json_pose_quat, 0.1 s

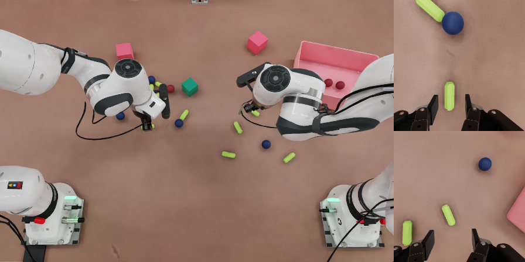R 351 -221 123, 28 -13 -95, 41 -88 24, 58. L 302 203 60, -4 0 -100, -99 -16 4, 42. Camera -107 9 1032, 36 1 -93, 1 -100 0
{"right": {"position": [0.351, -0.221, 0.123], "rotation": [0.096, 0.961, 0.228, 0.125], "gripper": 0.058}, "left": {"position": [0.302, 0.203, 0.060], "rotation": [0.014, 0.763, -0.646, -0.014], "gripper": 0.042}}

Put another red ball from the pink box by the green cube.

{"right": {"position": [0.353, -0.268, 0.140], "rotation": [0.092, 0.953, 0.273, 0.095]}, "left": {"position": [0.305, 0.215, 0.061], "rotation": [0.000, 0.755, -0.656, 0.002]}}
